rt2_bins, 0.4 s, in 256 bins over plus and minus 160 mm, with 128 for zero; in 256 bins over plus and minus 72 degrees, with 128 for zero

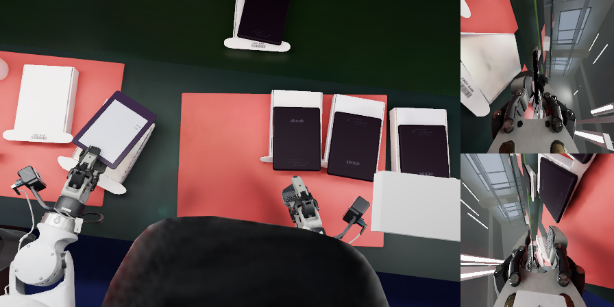R 297 -129 116, 89 32 -32, -32 -5 -95, 34. L 309 309 138, 96 -16 -21, 20 -12 97, 9. Camera 184 0 1004, 18 2 -98, 12 -99 0

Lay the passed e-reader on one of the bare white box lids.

0 126 122 114 129 131 127 183 125 138 124 128 132 133 255
